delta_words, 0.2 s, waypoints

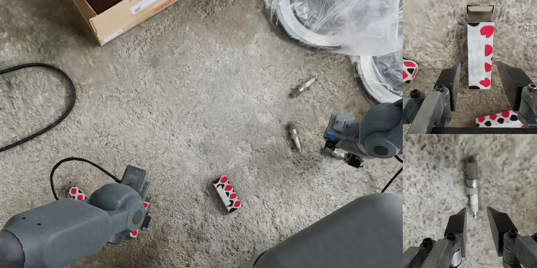R 338 1428 205, 1 100 0, 35 0 94, 24. L -152 1427 58, 0 100 0, 94 0 -34, 41. Camera 1476, 0 99 17, 100 0 0

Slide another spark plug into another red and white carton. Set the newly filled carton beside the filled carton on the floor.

R right 3 down 12 near 3 tipaway 0 open 1 L right 2 down 12 near 1 close 1
